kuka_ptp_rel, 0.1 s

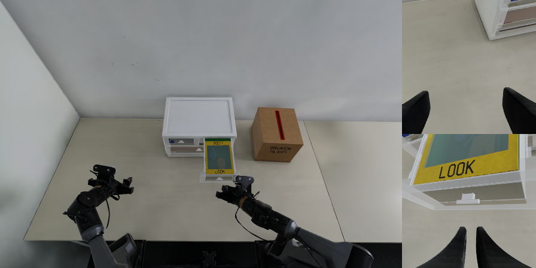R joints 52 58 -30 -40 22 85, 218 -102 199, 63 42 -65, 13 -88 -45, 8. L joints 36 49 -43 -37 61 59, 231 318 260, 69 -14 -72, -19 -98 0, 69. Camera -100 12 1055, 57 -1 -82, 1 -100 2

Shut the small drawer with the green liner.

R: PTP_REL {A1 2.24, A2 1.73, A3 0.96, A4 -7.13, A5 3.31, A6 3.18}
R: GRIP(0.0)
L: GRIP(69.8)
